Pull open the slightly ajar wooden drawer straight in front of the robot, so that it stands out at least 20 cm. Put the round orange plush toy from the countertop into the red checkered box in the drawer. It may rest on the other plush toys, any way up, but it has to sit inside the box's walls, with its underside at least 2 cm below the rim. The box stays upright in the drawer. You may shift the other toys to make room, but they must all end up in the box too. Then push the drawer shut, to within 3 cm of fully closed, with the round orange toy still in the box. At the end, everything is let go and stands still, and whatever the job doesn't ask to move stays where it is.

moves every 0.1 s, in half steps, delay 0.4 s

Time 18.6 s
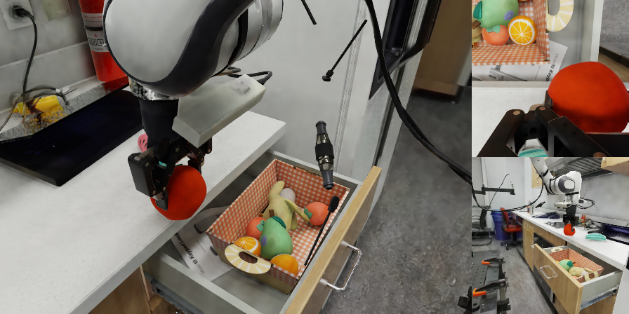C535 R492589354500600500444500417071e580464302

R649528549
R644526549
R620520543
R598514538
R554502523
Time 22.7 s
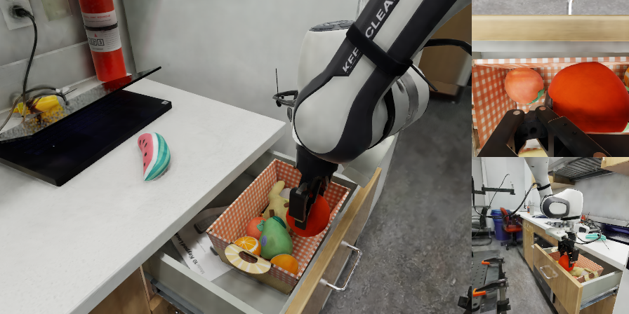C535 R539619369502600499444500417071e585465314

R495540504
R498530504
R501520503
R502514501
R502512501501500503518
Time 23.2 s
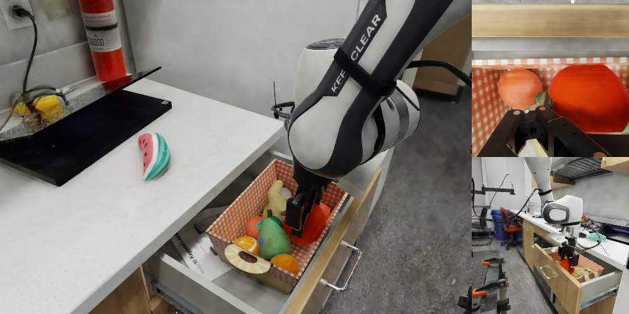C535 R538625369501600499444500417071e582468317

R504510500501500503518
R504506500502500501518
R504504497500500500517
R501498498500500500510
R496492498
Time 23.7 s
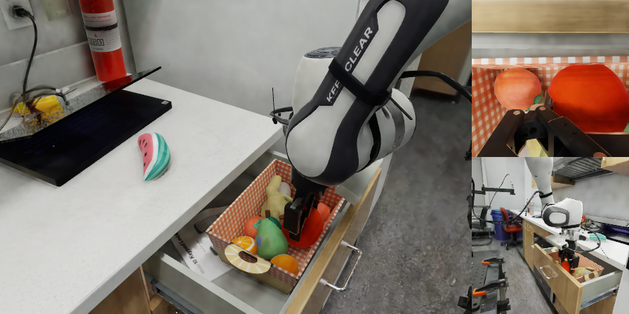C535 R538627370500600500444500417071e581470318

R496490500
R496490500
R498490499
R498490499
R498492499
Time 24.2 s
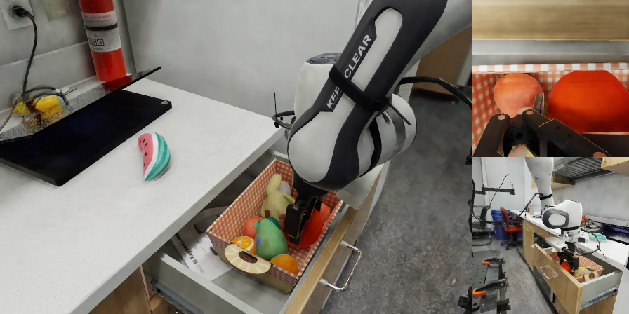C535 R538629370500600500444500417088e581471319

R501494498
R502498496
R505500496
R506500494
R506500494
R505500496
R503500495
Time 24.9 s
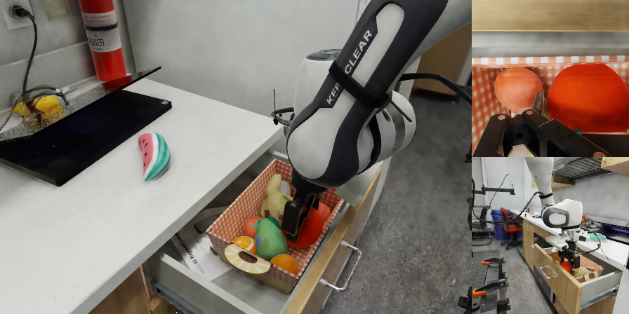C535 R538628370500600500444500417088e581471319

hold
hold
hold
hold
hold
hold
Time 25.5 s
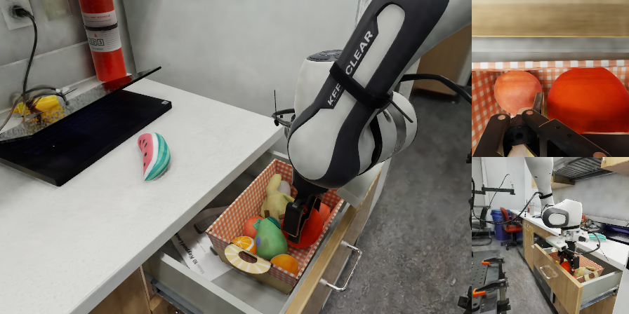C535 R538628370500600500444500417088e582470318

hold
R500470500
R500438500
R502388501
R506350501
R536344472506500501460
R564354442509502505460
R600404404510502508460
R622446378510502510460
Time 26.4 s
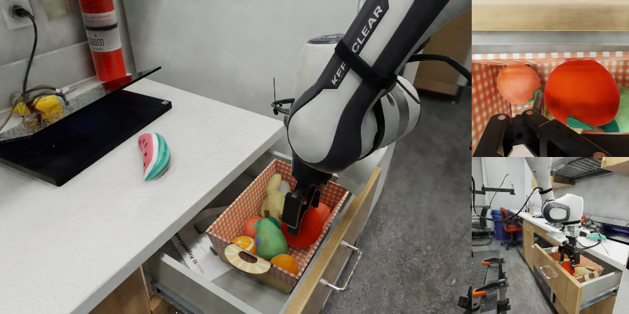C535 R537617370499600499444499417088e588464314

R628492374515502515460
R626520375515502518460
R597568403513504514460
R566606434510502510464
R532638479509500505474e415594659
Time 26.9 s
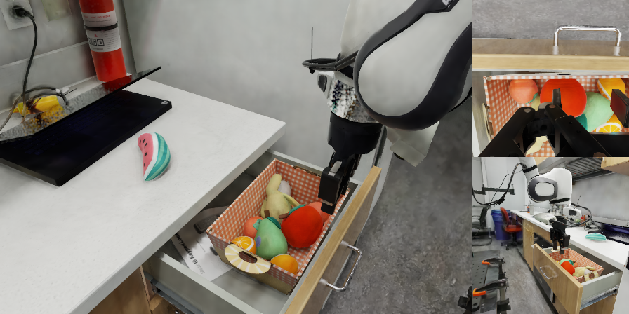C535 R554601352494600503445499417041e604449303

R510670508506500501484e398638711
R491670516502500501493e403648709
R474654518
R453612527
R441570534
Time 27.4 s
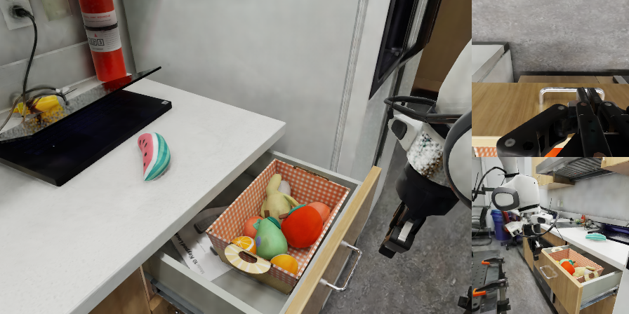C535 R566612341489599509445502417000e604451306

R434538541502500505500
R438518546504500505500
R436512550
R433512552
R414512565506500506500
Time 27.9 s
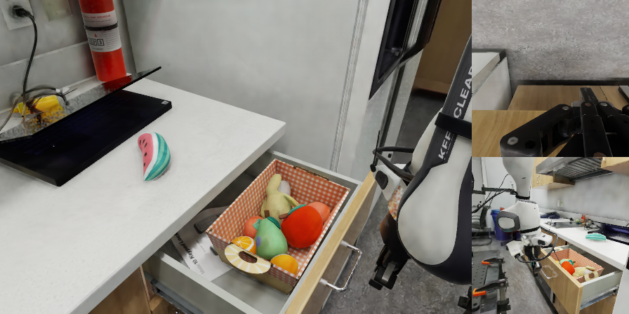C535 R562631342489599506444499417000e593466326

R386508583510500510500
R364508599514500517500
R350508607514500519500
R344510610516500520500
R344512613514500519500
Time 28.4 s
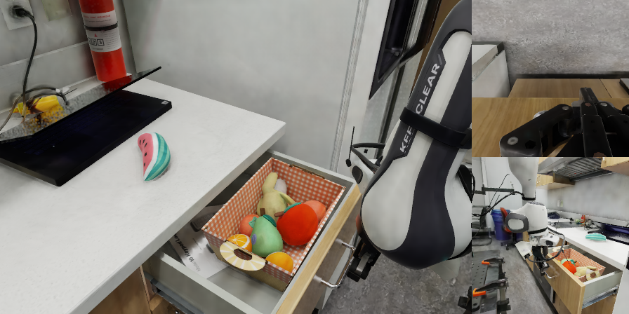C535 R553632349488599507444499417000e589469325

R347514612515500518500
R351514610515500518500
R355514607515500518500
R356516604515500518500
R377516592513500514500
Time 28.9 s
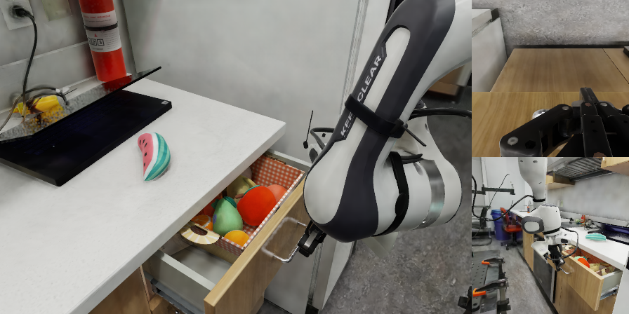C535 R530631363478597513443499418000e584475326

R396516578512498511500
R417516564510498508500
R432516554507498504500
R449516543
R464516533
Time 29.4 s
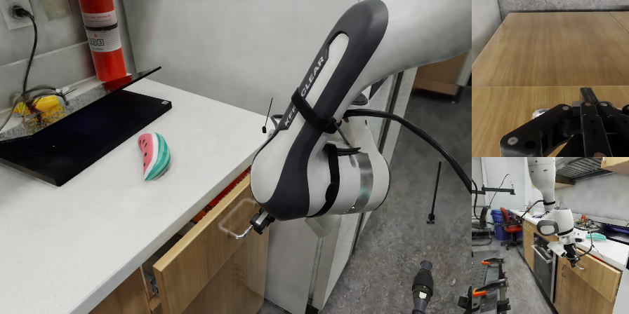C535 R513631375471594519443499418000e579482327

R474516527
R479516522
R503510506
R528502490
R557472472504502502540
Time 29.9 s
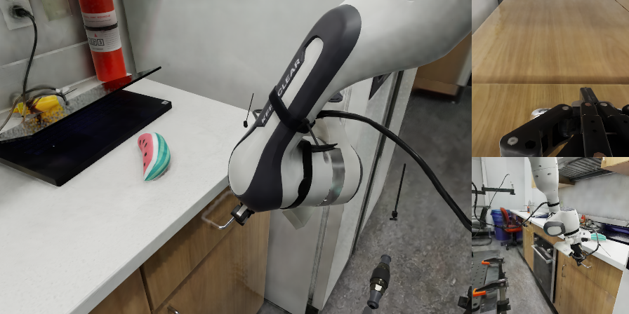C535 R506631379469593519445499417000e576485327

R583442452502502501540
R591400447503500499540
R589364451503498499540
R574362456503496499540
R565376460501498498540
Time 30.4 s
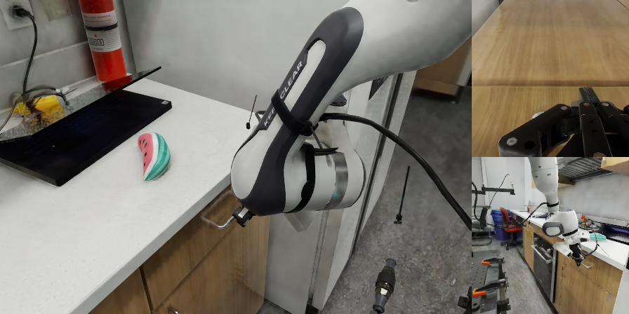C535 R510631377469593521443499418012e578482326

R553420465499498497540
R541458475497500496539
R530484482497500496530
R522498489499502497521
R517502493499502497511
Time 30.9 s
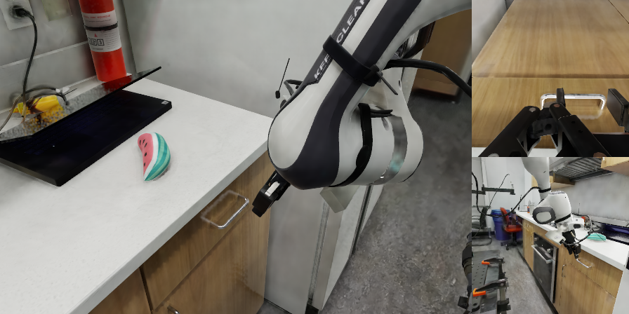C535 R520609371468592522444500417063e588466321

R515502497
R510498499
R507496499
R503494499
R501496498
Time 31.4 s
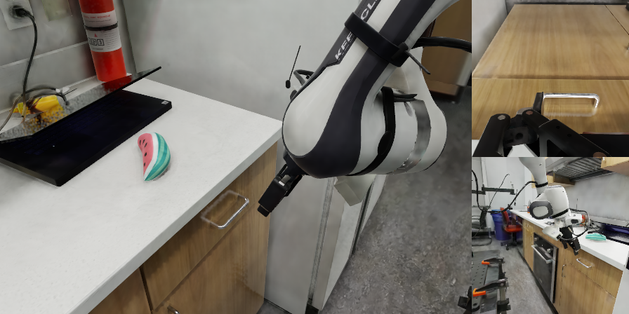C535 R522609370469593521444500417088e591462318

hold
hold
hold
hold
hold
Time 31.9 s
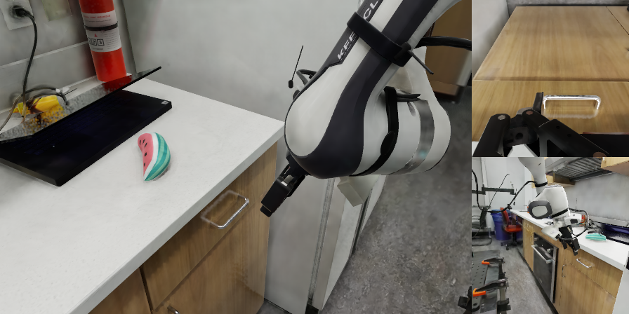C535 R523608369469593521444500417088e591462317

hold
hold
hold
hold
hold
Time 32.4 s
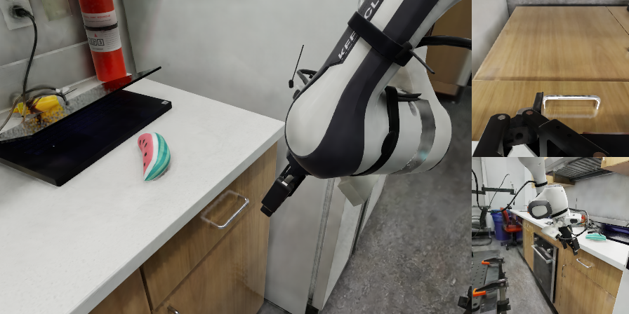C535 R523608369469593521444500417088e591462317

hold
hold
hold
hold
hold
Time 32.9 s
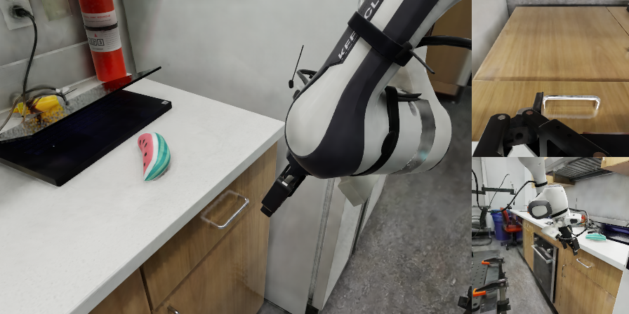C535 R523608369469593521444500417088e591462317

done
